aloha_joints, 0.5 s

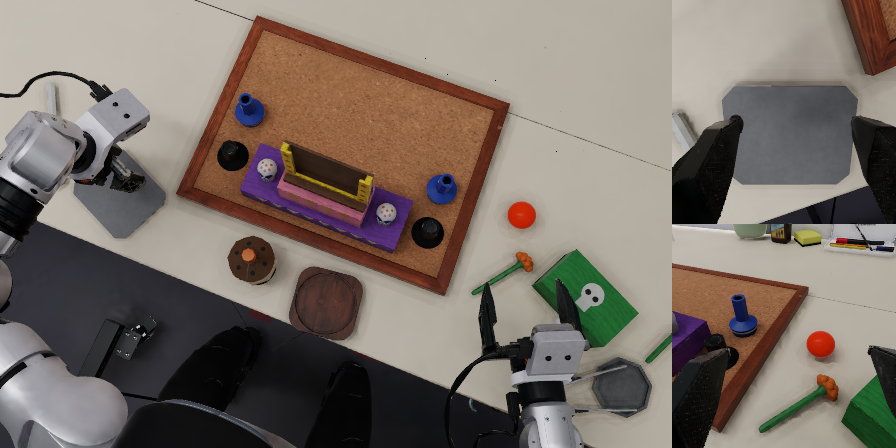R joints 1 -85 30 -13 72 -26 4, 309 -221 119, 89 40 -21, 41 -91 0, 81. L joints -53 78 -43 13 -44 68 -43, 281 314 63, 22 -10 -97, -39 -92 1, 62. Camera 147 -46 849, 21 8 -97, 37 -93 0
[-0.923, 1.363, -0.755, 0.230, -0.762, 1.187, -0.757, 0.76, 0.011, -1.483, 0.527, -0.228, 1.258, -0.453, 0.077, 0.99]

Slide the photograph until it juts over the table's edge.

[-0.943, 1.252, -0.786, 0.344, -0.708, 1.140, -0.745, 0.76, 0.015, -1.486, 0.526, -0.227, 1.258, -0.454, 0.077, 1.00]
